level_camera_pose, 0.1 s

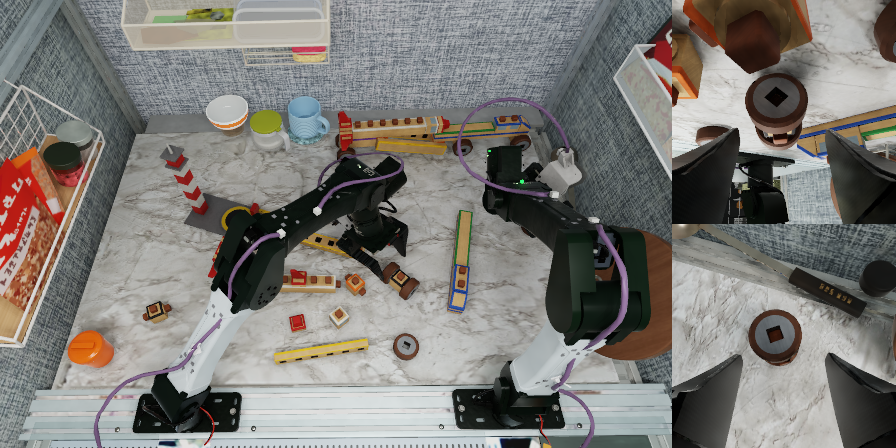R 434 752 507, 84 44 31, 33 2 -94, 70. L 98 797 406, 22 97 -13, 69 -6 72, 69. Camera 859, -2 84 54, 100 2 0
R608688377584544531533502406070 L525699352522597487569494572069

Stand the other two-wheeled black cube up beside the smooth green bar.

R609685378587533536537503407070 L523697351522597487570494571070
